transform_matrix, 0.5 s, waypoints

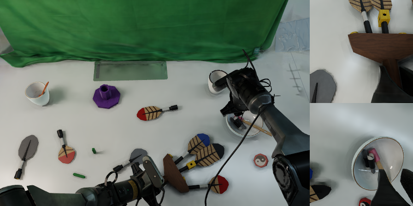R 417 -287 106, 16 -33 -93, 36 -86 37, 27. L 208 -16 21, 34 -63 -70, -89 -46 -2, 22. Camera 12 15 824, 51 -2 -86, -1 -100 2
right matrix: 0.919 0.359 0.164 0.417 0.394 -0.858 -0.330 -0.287 0.022 0.368 -0.930 0.106; gripper: 0.027
left matrix: 0.316 -0.886 0.340 0.208 -0.627 -0.464 -0.626 -0.016 0.712 -0.016 -0.702 0.021; gripper: 0.022

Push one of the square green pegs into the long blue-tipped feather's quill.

right matrix: 0.976 0.169 0.134 0.406 0.193 -0.964 -0.186 -0.237 0.097 0.207 -0.973 0.096
left matrix: 0.317 -0.885 0.340 0.208 -0.625 -0.465 -0.627 -0.016 0.713 -0.014 -0.701 0.021; gripper: 0.041
